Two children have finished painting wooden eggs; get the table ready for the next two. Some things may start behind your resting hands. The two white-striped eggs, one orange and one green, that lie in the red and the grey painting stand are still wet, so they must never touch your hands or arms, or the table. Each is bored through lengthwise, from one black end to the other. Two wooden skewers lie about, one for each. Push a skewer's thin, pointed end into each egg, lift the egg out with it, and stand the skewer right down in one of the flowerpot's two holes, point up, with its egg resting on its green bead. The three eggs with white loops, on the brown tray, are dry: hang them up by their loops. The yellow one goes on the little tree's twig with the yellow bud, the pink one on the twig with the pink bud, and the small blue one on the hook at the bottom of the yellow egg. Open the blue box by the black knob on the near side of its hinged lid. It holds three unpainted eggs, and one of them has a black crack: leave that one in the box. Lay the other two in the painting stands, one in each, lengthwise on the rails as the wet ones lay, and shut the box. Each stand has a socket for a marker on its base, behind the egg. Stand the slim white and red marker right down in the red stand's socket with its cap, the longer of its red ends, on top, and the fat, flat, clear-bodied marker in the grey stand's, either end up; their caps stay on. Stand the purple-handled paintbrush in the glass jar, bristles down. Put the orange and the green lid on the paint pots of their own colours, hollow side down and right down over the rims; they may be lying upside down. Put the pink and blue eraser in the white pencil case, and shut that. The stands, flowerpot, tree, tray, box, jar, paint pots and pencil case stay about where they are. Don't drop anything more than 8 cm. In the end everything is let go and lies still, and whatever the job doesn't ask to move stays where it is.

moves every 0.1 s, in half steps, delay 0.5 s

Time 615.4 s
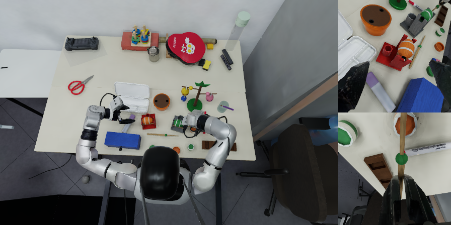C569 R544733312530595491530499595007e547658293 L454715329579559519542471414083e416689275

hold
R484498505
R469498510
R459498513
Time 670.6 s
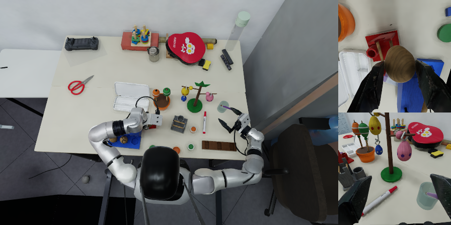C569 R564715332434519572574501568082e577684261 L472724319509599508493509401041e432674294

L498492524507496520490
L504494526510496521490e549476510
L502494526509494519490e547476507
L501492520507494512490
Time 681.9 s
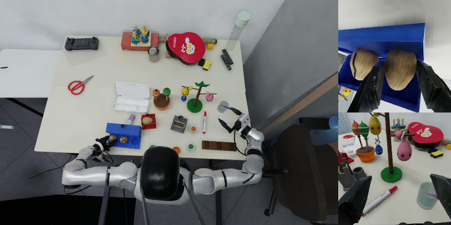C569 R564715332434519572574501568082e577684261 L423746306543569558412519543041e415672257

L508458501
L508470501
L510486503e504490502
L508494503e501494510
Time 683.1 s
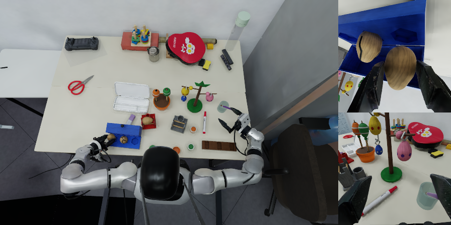C569 R564715332434519572574501568082e577684261 L423738306543570557412519543041e416668252

L511484481484502473490
L512480477475500464490
L515476479473498464490
L519474485473494464490
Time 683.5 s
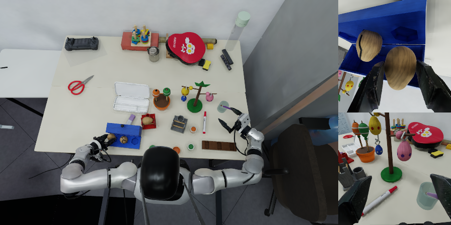C569 R564715332434519572574501568082e577684261 L423738306543570557412519543041e416668252

L525474488471492464490
L531474492471488466490
L536474495470488468490
L544472501470486468490
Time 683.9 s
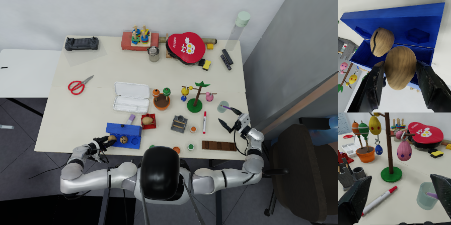C569 R564715332434519572574501568082e577684261 L426736303554568549417537542041e417667252

L550474502468484468490
L557474508468482470490
L563474509468480472490
L569474515468480472490
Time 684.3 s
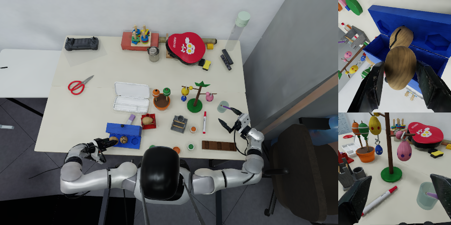C569 R564715332434519572574501568082e577684261 L431732300566563540426561527041e417667252

L575474517466480472490
L582474520466480472490
L586472522468478474490
L561478518479486481490
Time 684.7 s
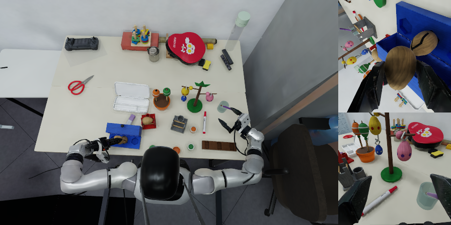C569 R564715332434519572574501568082e577684261 L438728300572560536434574509041e417667252

L564478519481488481490
L570480523479486481490
L568480521481488481490
L570480521479488483490
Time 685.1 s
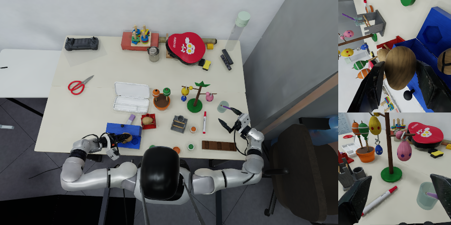C569 R564715332434519572574501568082e577684261 L450725303575557535444582485041e416668254

L574482523477488484490
L572480523477488484490
L574482525475490484490
L576484525473490486490
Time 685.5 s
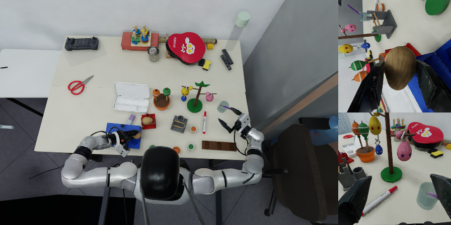C569 R564715332434519572574501568082e577684261 L461723305577554533454583469041e415669257

L574484521475492486490
L572488521471492488490
L576490523469492490490
L566492519473494492490e514540553
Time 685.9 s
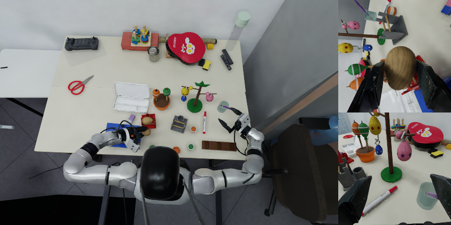C569 R564715332434519572574501568082e577684261 L473721309579553531464581455041e415672262

L562494522471492494490e520542555
L570490527468490494490
L556482524480494495490
L546494523476490500490
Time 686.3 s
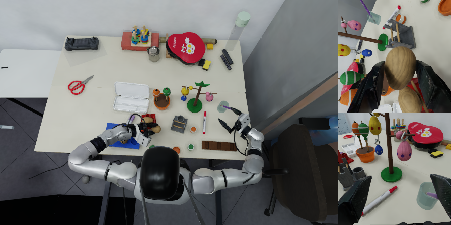C569 R564715332434519572574501568082e577684261 L486720312582552526472574440041e416677271

L546498521472490502490
L545494517478494500490
L533496518478490502490
L531496518480490501490
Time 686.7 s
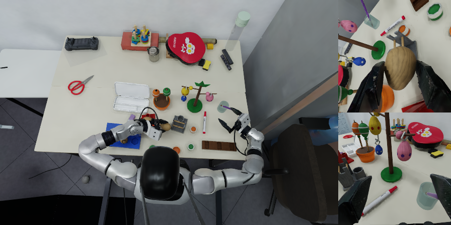C569 R564715332434519572574501568082e577684261 L498721315582553518477561425041e420684282

L537492515480492501490
L527490514488494501490
L523488512490494501490
L521488511492496501490
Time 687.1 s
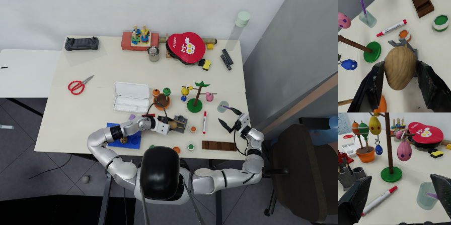C569 R564715332434519572574501568082e577684261 L505723317581558514481547414041e426686290

L523486510492496501490
L523486510494496500490
L523486512492496501490
L521486513494494498490
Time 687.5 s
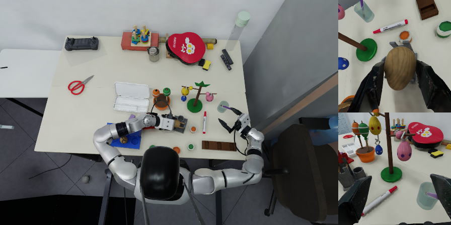C569 R564715332434519572574501568082e577684261 L509725319578561511485535408041e431687294

L517482509
L513478507
L512476505504502496490
L512476503506504496490
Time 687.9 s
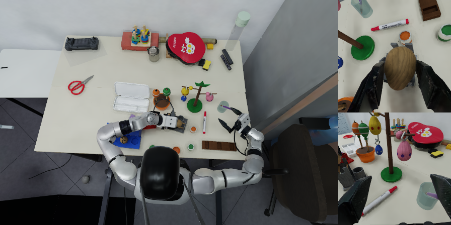C569 R564715332434519572574501568082e577684261 L511726320576564509488528405041e434688296

L512476503506504496490
L512476503506504496490
L510482501506504498490
L508488499
